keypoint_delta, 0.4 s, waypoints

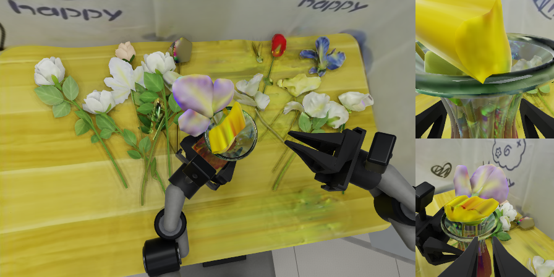R 197 394 65, -89 18 42, 42 -1 91, 14. L 101 500 79, 67 0 74, 74 1 -67, 71. Camera 658, 13 98 16, 99 -13 0

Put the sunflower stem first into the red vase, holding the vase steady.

R500500500502500504498500496 L474496471514501488486500514
